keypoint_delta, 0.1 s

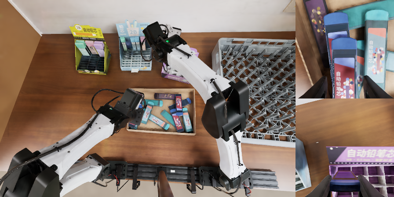R 56 588 455, 22 76 61, 94 1 -35, 30. L -107 690 209, 12 93 35, 94 0 -33, 37. Camera 750, -7 93 37, 100 7 0

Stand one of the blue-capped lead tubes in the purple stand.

R500506506504501495486501504 L500500500496500502504500498
